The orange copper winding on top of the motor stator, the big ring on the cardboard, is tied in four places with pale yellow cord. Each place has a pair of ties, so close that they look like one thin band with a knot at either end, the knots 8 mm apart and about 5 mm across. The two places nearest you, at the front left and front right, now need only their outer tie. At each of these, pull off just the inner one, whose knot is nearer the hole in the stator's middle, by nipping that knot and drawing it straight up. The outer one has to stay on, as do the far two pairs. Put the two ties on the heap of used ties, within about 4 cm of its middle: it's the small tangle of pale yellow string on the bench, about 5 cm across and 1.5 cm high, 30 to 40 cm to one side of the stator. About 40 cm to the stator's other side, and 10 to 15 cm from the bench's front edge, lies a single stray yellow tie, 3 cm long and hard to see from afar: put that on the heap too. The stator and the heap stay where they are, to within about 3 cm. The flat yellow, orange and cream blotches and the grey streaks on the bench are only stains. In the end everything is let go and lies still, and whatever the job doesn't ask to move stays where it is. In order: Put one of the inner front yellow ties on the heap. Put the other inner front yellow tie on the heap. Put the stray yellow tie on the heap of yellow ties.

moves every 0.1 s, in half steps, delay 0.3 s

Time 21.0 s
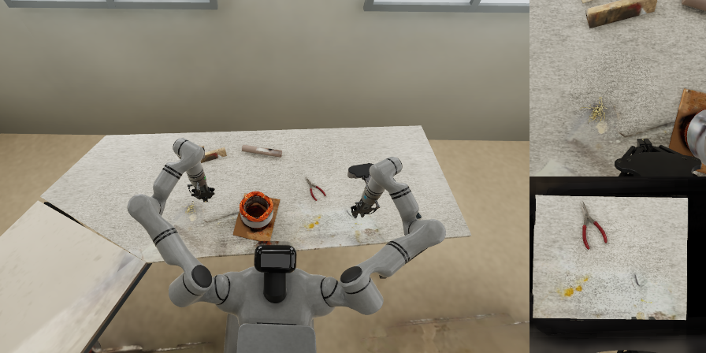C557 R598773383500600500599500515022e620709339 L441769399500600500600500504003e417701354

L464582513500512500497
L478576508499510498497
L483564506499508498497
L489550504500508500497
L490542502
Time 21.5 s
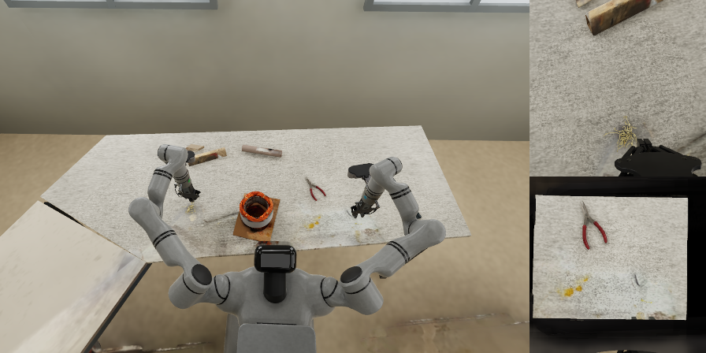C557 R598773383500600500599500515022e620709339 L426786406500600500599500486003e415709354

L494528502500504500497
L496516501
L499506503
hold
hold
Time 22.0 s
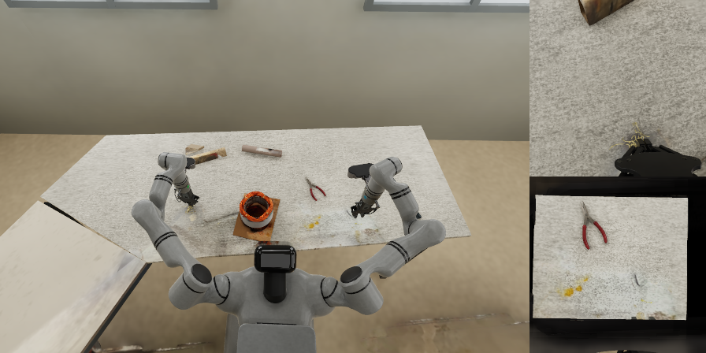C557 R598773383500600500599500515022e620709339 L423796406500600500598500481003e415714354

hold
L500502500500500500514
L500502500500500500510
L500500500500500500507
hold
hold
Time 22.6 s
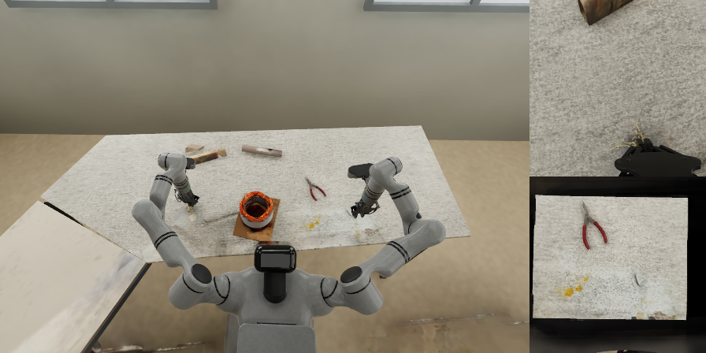C557 R598773383500600500599500515022e620709339 L423797407500600500598500480009e415714354

hold
R504506500500486500500 L496468500
R511512500500472500500 L489434500
R518520502500462500500 L460416496503498501500
R522524502498454501500 L434414489505496502500
R522526502498454501500e507496489 L407430480511492507500
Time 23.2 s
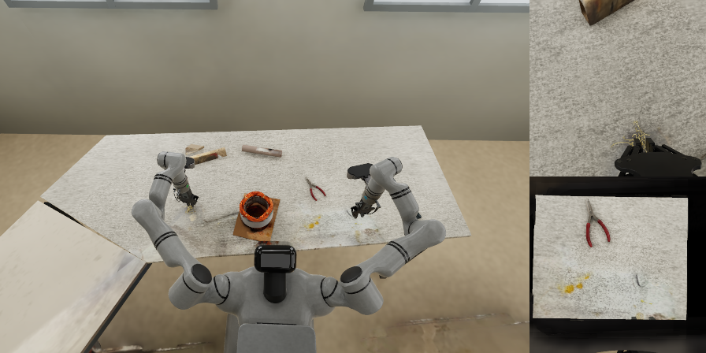C557 R598774383500600501597500523022e620709339 L422793406500600499598500480012e414713353

R522524502500456500500e508494488 L395446476514490508500
R523520504500454500500 L395460471512490508500
R525524503500452500500 L406466478511490507500
R524528502500452500500 L429474482508494505500
R524528502500452500500 L443478485506494504500
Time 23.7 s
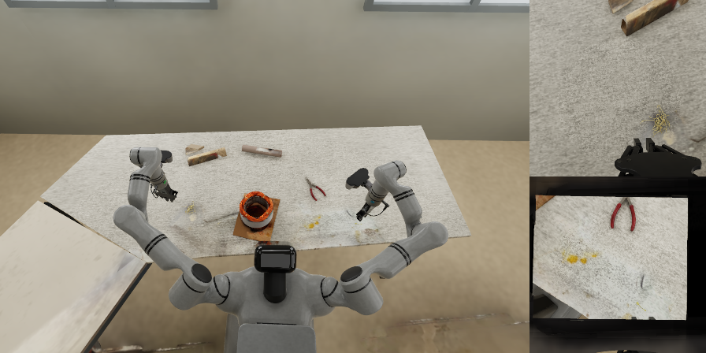C557 R604780384500600500577500563022e622710337 L402776402496600507599505485012e407703345

R522526502500450500500 L467484493
R524526502500450500500 L482490496503496501500
R522524500500458500500 L494496500
R518522502499466498500
R513516501497474499500
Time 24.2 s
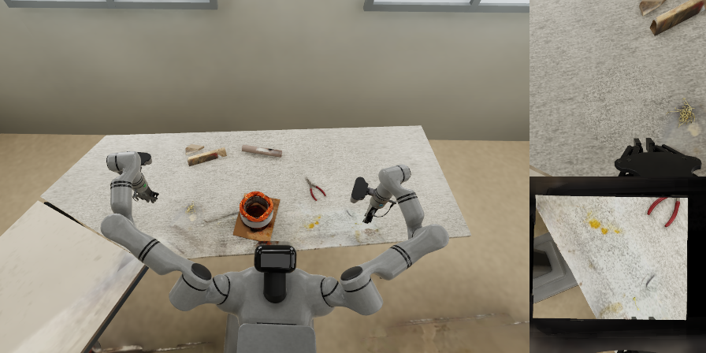C557 R610786385500600501538500593022e623713335 L387771398492599512599510489012e402699337

R509512501498480501500
R505508502500486500500
R503506501500492500500
R502504499
hold
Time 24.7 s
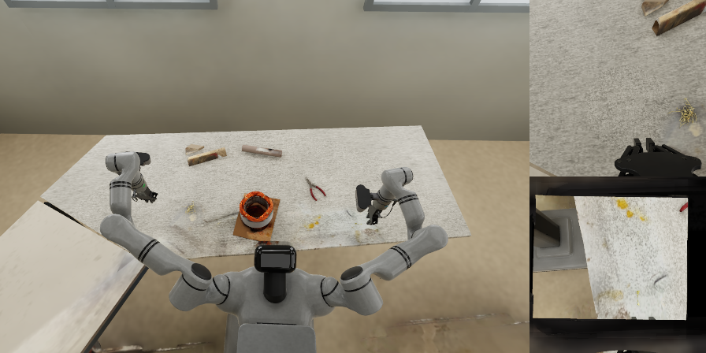C557 R613790385500600500511500599022e623714335 L387771398491599512599510490012e402699337

hold
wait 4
R484516502
R469526503
R465528503
R475520503
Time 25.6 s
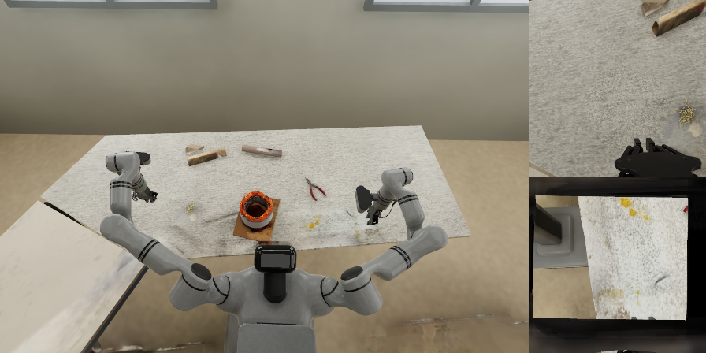C557 R613791385500600500509500600022e623715335 L387771398491599512599510490012e402699337

R482518503
R486516503
R490516502
R492512501502500499500
R496512500
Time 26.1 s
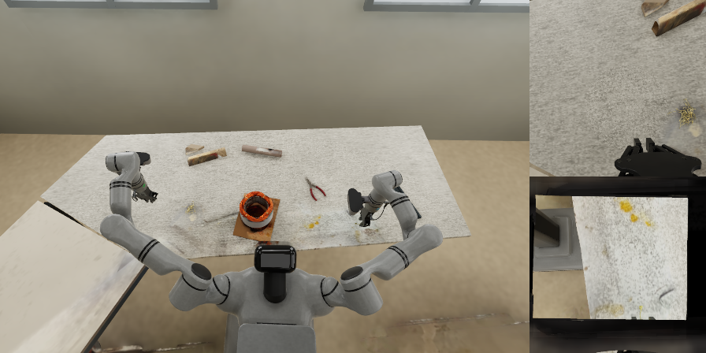C557 R607797386500600499509501600022e622719336 L387771398491599512599510490012e402699337

R497512499
R500514500
R498512501
R498506501
R499504498
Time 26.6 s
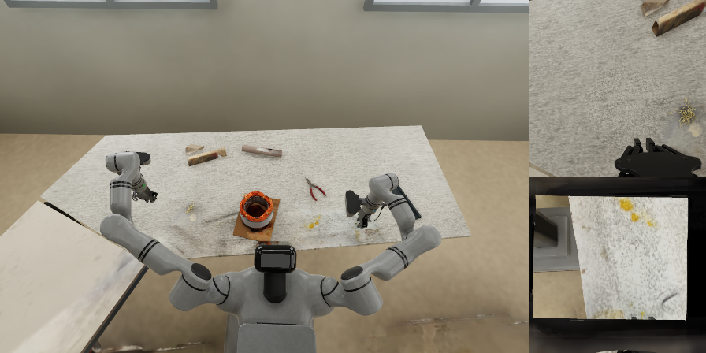C557 R606800386500600500509500600022e622721336 L387771398491599512599510490012e402699337

R499504498
R499504498
R499504498
R499504498
R499504498
R499504498
R499504498
R499504498
R499504498
R499504498
R499504498
R499506498498500501490
R499506498498500501490
R499508496498500501493
R498508494
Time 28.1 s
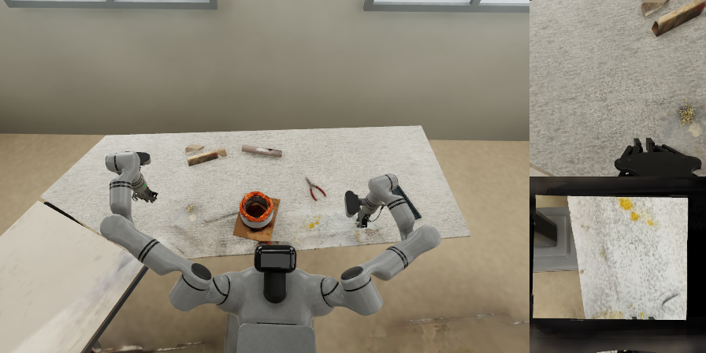C557 R606801386500600501509499600019e622721336 L387771398491599512599510490012e402699337

R498506494498500501490
R499506492498500501492
R500504494
R500504494
R500504494
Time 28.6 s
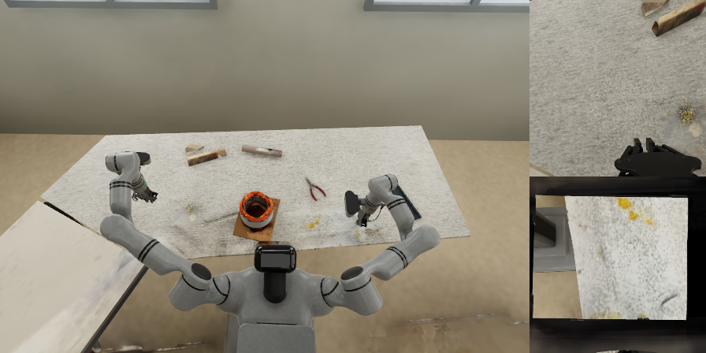C557 R606802387500600501509499600003e622722336 L387771398491599512599510490012e402699337

R500496494
R500488494
R499468496
R499452503
R488446507
R480448503
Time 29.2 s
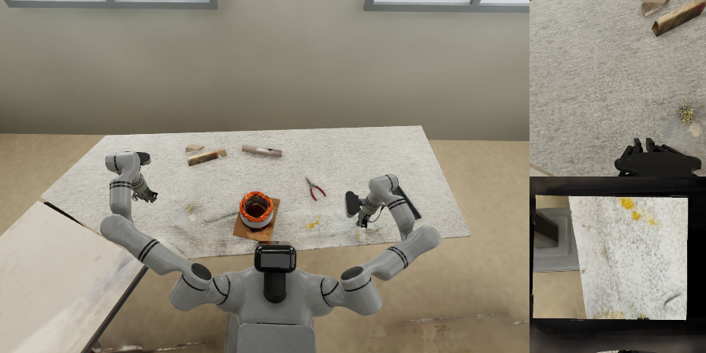C557 R606800385500600499509501600004e622721336 L387771398491599512599510490012e402699337

R482466504
R495486504
R499496503
R499496503
R499496503
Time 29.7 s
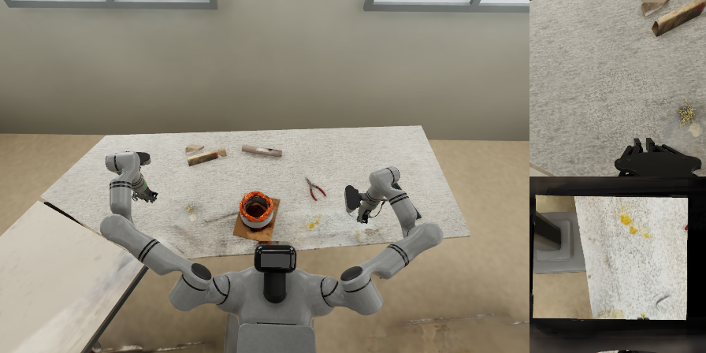C557 R604791386500600500509500600004e621716338 L387771398491599512599510490012e402699337

R499496503
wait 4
R470486499501504502498
R439472497501506504498
R409460496502504506498
R395454493500506506498
R381448496501506508498
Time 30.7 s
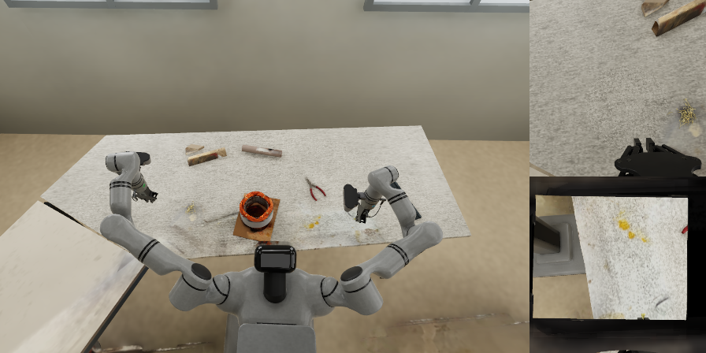C557 R600788385499600500512500599004e620715339 L387771398491599512599510490012e402699337

R376446495503506507498
R376446493503504507498
R375446492502504506498
R379450492502506506498
R383456491500504506498
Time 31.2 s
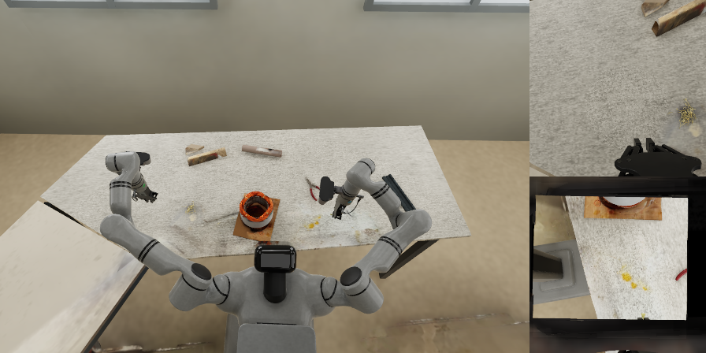C557 R571775384493600502522500598004e611711348 L387771398491599512599510490012e402699337

R379466490504508509498e437466530
R368472490508512514498e439472525
R370482489509512518498
R374494488509514518498
R372500489510516520498
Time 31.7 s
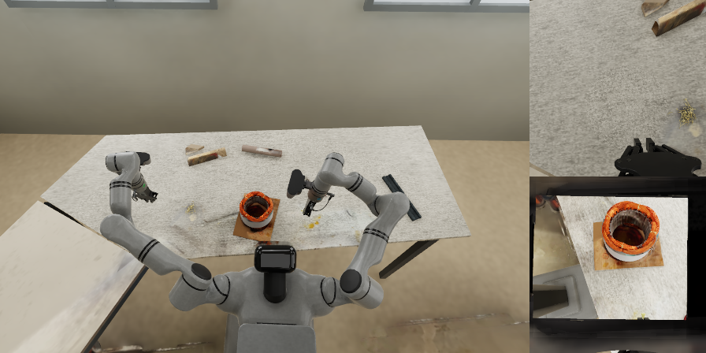C557 R540764382486599505532499595003e595704359 L387771398491599512599510490012e402699337

R365500487512516519498
R368502485512516519498
R372500484512514519498
R372506490512514519498
R366508495512516519498
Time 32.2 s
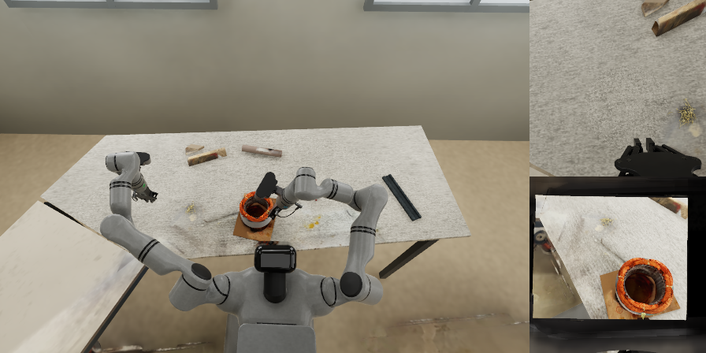C557 R507762380471594518549499587003e579703363 L387771398491599512599510490012e402699337

R365518506515508524498
R364524519519498527498e435556497
R380536528518494525498e452572497
R389542535516494526498
R390546542517494528498
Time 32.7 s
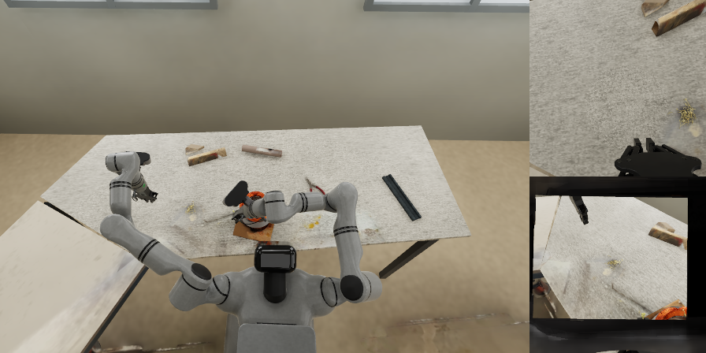C557 R473763381456583534561500580003e560707364 L387771398491599512599510490012e402699337

R385544546519494529498
R390550542519492529498
R394550538520492531499
R411560531512494521499
R424568520506494511499
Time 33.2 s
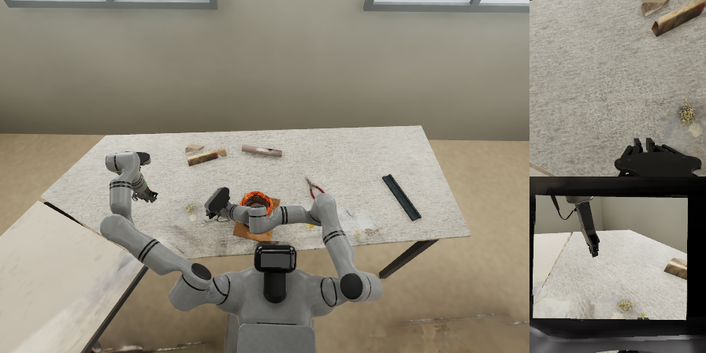C557 R443773394435562545557500582003e549724361 L387771398491599512599510490012e402699337

R444560510502496506499
R460558500
R470546501e453482477
R478538498
R482514498
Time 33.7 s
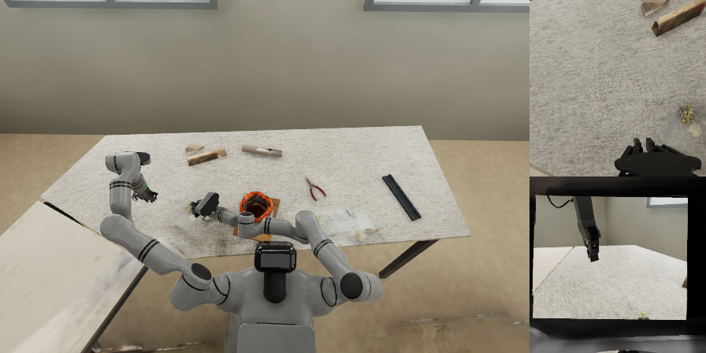C557 R425788404427548548555500584003e538737353 L387771398491599512599510490012e402699337

R486504497
R492502495
R493498494
R499502496
R499502496
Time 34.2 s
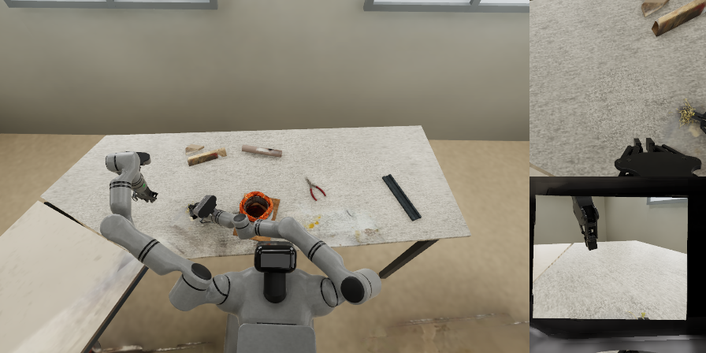C557 R421795405427548548555501584003e529731349 L387771398491599512599510490012e402699337

R499502496
R499502496
R499502496
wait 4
R500500500500500500523
R500500500500500500523
R500500500500500500516
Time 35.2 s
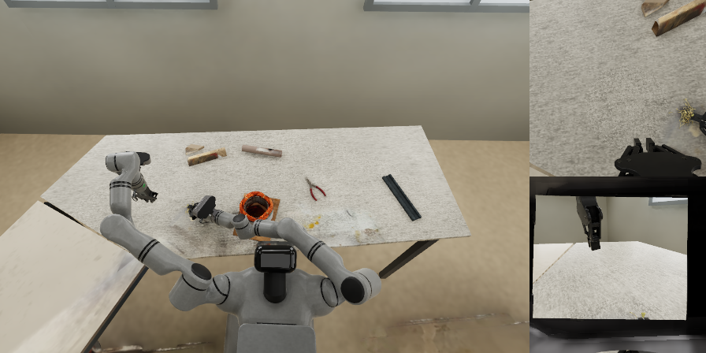C557 R421794404426548547554500584003e528731348 L387771398491599512599510490012e402699337

hold
hold
hold
hold
R517456489
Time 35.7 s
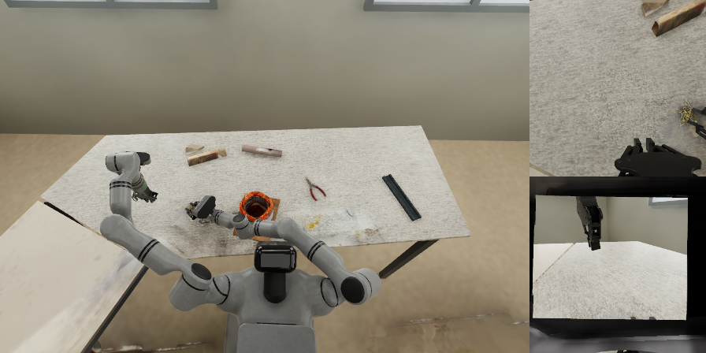C557 R421794404426548547554500584025e529728349 L387771398491599512599510490012e402699337

R536412478
R558390489498504488500
R573400490488506475500
R552418485488502481500
R536434493491504488500e523432500
R529466491494502489500
R520474490493502494500
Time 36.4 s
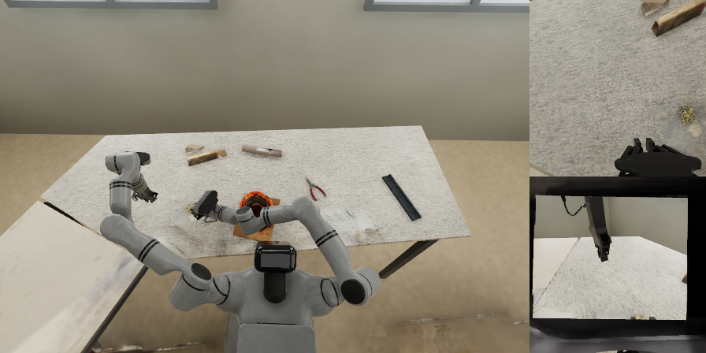C557 R432776395432559543553500585025e538708357 L387771398491599512599510490012e402699337

R512488498
R502492499
hold
hold
hold
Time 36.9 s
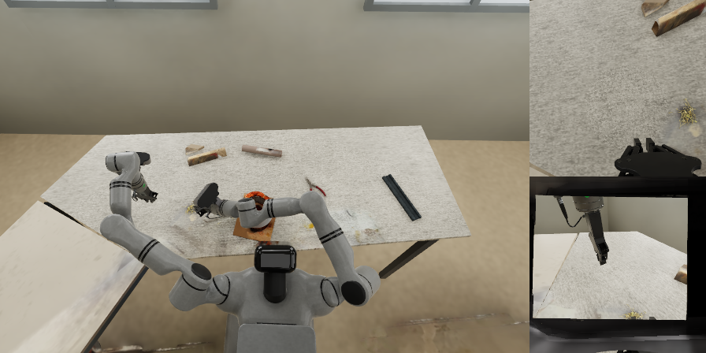C557 R437769394437566541554500584025e541698357 L387771398491599512599510490012e402699337

hold
hold
hold
hold
hold
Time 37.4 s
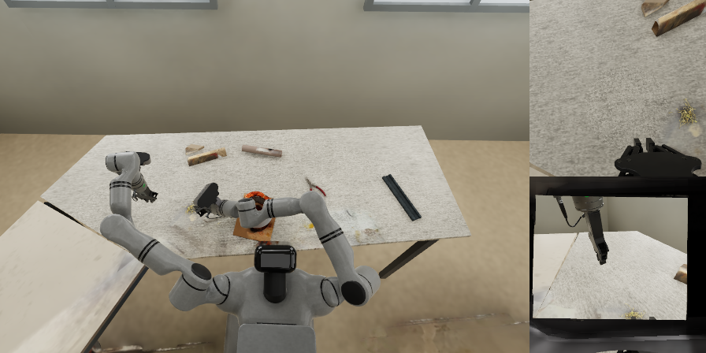C557 R437769393437566541554500584025e541698357 L387771398491599512599510490012e402699337

hold
hold
hold
hold
hold
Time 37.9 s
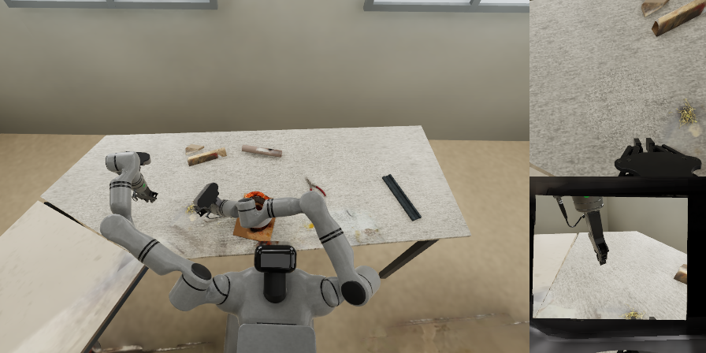C557 R437769393437566541554500584025e541698357 L387771398491599512599510490012e402699337

done
